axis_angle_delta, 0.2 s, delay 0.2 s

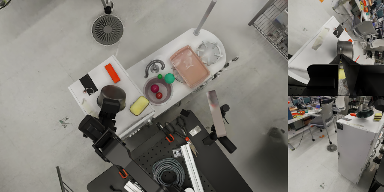R 439 45 120, 60 -21 -77, 48 -67 56, 2. Camera 280 -25 1146, 12 -8 -99, -56 -83 0

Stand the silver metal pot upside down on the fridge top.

position: -1.0 1.5 -1.5; rotation: 0.88 0.44 -0.17 1.4; gripper: 0.0
